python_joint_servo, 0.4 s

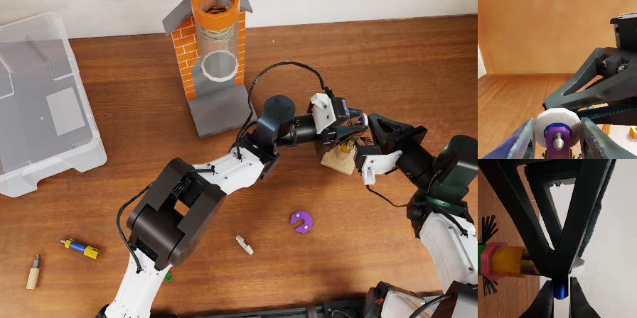R joints -24 72 28 23 -46 -100, 359 -269 190, 88 40 -25, 26 1 96, 10. L joints -43 129 82 48 43 2, 362 -238 190, 8 -100 1, -100 -8 -1, 31. Camera 23 29 893, 37 -3 -93, -8 -100 0
right.servo_j([-0.414, 1.248, 0.490, 0.403, -0.795, -1.743])
right.gripper.move(0.010)
left.servo_j([-0.757, 2.256, 1.434, 0.836, 0.745, 0.030])
left.gripper.move(0.031)

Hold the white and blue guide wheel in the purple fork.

right.servo_j([-0.411, 1.247, 0.486, 0.406, -0.802, -1.742])
right.gripper.move(0.000)
left.gripper.move(0.051)
